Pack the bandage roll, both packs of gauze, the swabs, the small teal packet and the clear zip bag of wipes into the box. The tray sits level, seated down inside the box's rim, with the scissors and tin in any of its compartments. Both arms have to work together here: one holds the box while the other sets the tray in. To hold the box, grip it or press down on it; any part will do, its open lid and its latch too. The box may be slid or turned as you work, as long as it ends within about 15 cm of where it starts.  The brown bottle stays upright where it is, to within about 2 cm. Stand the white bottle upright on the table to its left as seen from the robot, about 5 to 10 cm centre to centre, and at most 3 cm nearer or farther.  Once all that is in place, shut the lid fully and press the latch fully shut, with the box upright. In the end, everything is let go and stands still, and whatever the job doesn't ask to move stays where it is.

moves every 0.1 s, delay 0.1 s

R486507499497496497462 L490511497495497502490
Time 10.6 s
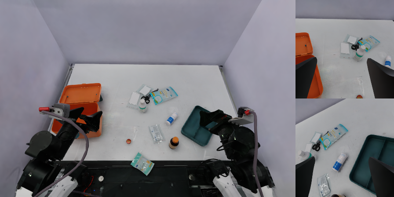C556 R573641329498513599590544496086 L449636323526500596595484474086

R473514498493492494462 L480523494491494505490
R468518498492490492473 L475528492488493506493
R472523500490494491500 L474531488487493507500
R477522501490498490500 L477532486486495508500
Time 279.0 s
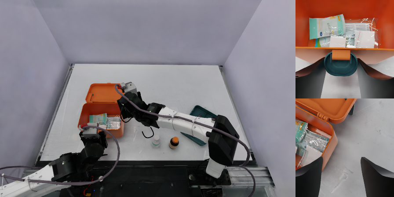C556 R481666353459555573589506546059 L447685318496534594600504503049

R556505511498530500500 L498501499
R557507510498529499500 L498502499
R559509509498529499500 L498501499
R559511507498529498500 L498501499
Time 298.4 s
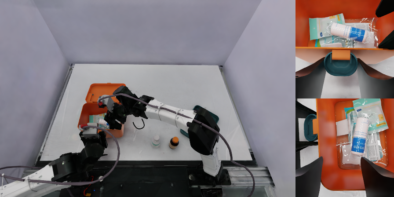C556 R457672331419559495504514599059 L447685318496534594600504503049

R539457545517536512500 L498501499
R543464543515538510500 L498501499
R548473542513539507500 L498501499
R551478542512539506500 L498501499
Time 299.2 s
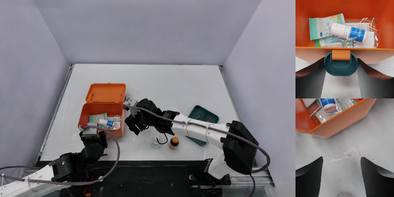C556 R484675333428561534548507588059 L447685318496534594600504503049

R549466540516539510500 L498501499
R551468539515539509500 L498501499
R552469538515539509500 L498501499
R553470536515539509500 L498501499
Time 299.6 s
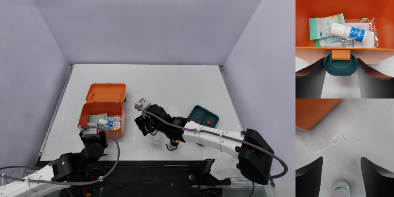C556 R497677335439560552567504574059 L447685318496534594600504503049

R555471534514539508500 L498501499
R557473532514539507500 L498501499
R559475531514539506500 L498501499
R561478528513539505500 L498501499
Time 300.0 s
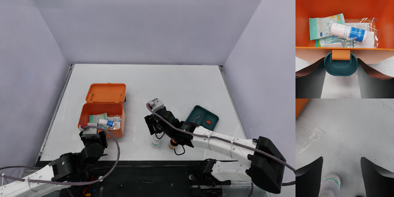C556 R510677337453558567583502556059 L447685318496534594600504503049

R562480526513539504500 L498501499
R563480525513539504500 L498501499
R564481523513539503500 L498501499
R565481522513539503500 L498501499
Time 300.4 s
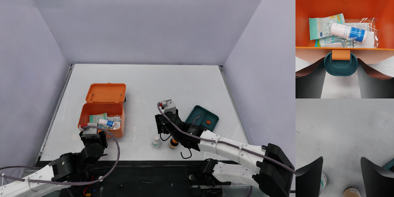C556 R525679339472557577594501534059 L447685318496534594600504503049

R565481521513539502500 L498501499
R566482519513538502500 L498501499
R566483518513538501500 L498501499
R567484516513537500500 L498501499
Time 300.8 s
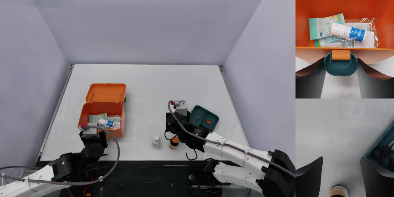C556 R540681340492557582600500509059 L447685318496534594600504503049

R566483515513537499500 L498501499
R567484514514537499500 L498501499
R564483513514536498500 L498501499
R552481513514529498500 L498501499
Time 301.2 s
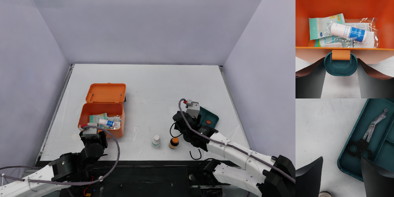C556 R555684341514558581599499483059 L447685318496534594600504503049

R546479512514526497500 L498501499
R543479512514524497500 L498501499
R543479512514524497500 L498501499
R541479511514523496500 L498501499
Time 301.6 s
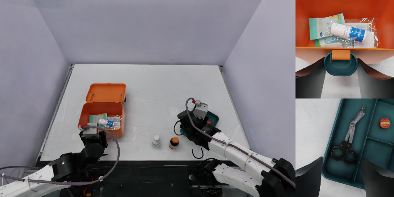C556 R565685342527558577595499468059 L447685318496534594600504503049

R533478512514519496500 L498501499
R531477511513517495500 L498501499
R530477511513516495500 L498502499
R531477511513517495500 L498501499
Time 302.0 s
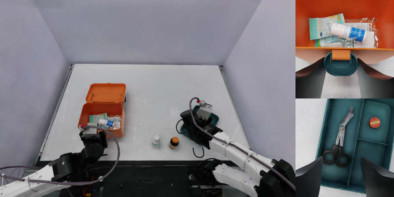C556 R569686342533557575592500460059 L447685318496534594600504503049

R531478511513517495500 L498501499
R530478511513517495500 L498501499
R531478511513517494500 L498501499
R528478511513515494500 L498501499
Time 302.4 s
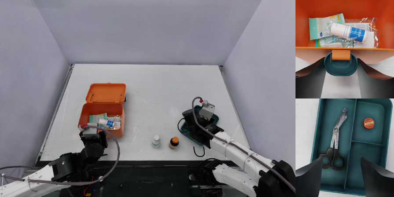C556 R573686342537557573589500455059 L447685318496534594600504503049

R525478510512514494500 L498501499
R522477511512513494500 L498501499
R521476511513512494500 L498501499
R521476511513512494500 L498501499
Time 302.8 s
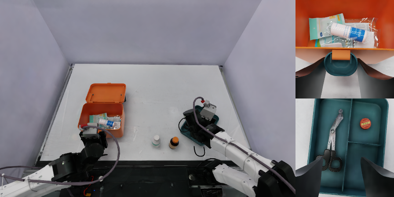C556 R574687342538558572588500453059 L447685318496534594600504503049

R521476512513512494500 L498501499
R519477511512511495500 L498501499
R515479510511509495500 L498501499
R511481508509506496500 L498501499
